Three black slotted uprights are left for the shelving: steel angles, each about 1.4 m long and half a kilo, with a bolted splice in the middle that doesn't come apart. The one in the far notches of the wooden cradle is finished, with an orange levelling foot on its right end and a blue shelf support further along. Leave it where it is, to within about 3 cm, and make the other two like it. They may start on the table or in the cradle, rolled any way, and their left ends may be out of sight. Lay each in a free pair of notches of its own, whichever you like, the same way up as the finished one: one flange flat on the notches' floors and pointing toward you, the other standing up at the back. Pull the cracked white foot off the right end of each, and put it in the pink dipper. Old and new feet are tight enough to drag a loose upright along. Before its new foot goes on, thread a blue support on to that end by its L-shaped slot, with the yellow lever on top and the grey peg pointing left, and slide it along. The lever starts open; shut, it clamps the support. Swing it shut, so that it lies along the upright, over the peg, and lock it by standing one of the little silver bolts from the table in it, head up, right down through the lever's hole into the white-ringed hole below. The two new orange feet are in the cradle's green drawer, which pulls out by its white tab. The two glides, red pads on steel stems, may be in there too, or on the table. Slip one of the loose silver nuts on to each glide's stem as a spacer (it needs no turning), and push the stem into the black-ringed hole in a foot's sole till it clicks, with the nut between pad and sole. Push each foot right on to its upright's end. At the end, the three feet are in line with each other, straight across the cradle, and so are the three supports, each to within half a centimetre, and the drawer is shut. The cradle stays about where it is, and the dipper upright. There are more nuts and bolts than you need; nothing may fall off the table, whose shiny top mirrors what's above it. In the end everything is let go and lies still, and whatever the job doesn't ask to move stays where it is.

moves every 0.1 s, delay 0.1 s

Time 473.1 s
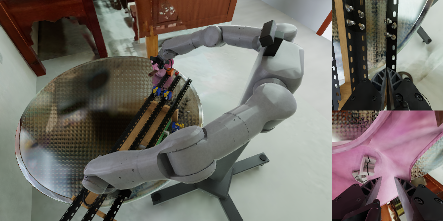C552 R478720528458581542409461484029e562625468 L451711301503600505592499461002e514603297

R506493500
R513487500
R518467501
R518450501500500501500
R515448485498497506500
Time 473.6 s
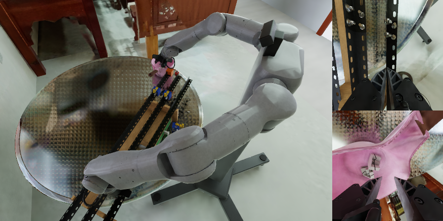C552 R484713527458581542409461484029e566612475 L451711301503600505592499461002e514603297

R514455469496494510500
R515471463495494507500
R512480468495496504500
R510485469496497503500
